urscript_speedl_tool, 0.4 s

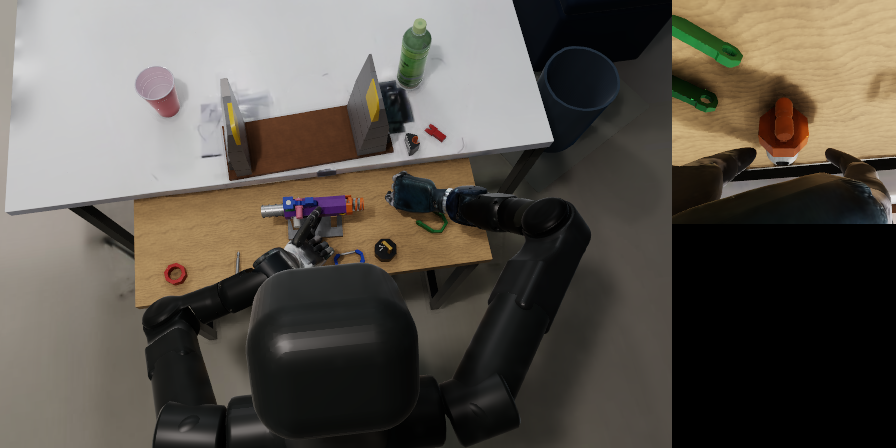R 148 1219 495, -1 92 39, -100 -1 1, 53, tips -20 89 158, -25 161 173, -25 101 110, -42 106 103, -57 111 98. L -52 1152 420, 42 0 91, -4 100 2, 53, tips 7 87 166, 3 150 184, 26 102 112, 42 102 104, 58 110 101. Camera 1219, -1 95 33, 100 1 0

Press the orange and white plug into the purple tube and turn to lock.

speedl(in_tool([0.013, 0.002, 0.032, -0.01, 0.02, -0.03]), a=5) # right
rq_move(53) # right
set_thumb([0.000, 0.000, 0.000]) # right
set_index([0.000, 0.000, 0.000]) # right
set_middle([0.000, 0.000, 0.000]) # right
set_ring([0.000, 0.000, 0.000]) # right
set_little([0.000, 0.000, 0.000]) # right
speedl(in_tool([0.009, -0.001, 0.028, 0.00, 0.00, 0.01]), a=5) # left
rq_move(53) # left
set_thumb([0.000, 0.000, 0.000]) # left
set_index([0.000, 0.000, 0.000]) # left
set_middle([0.000, 0.000, 0.000]) # left
set_ring([0.000, 0.000, 0.000]) # left
set_little([0.000, 0.000, 0.000]) # left
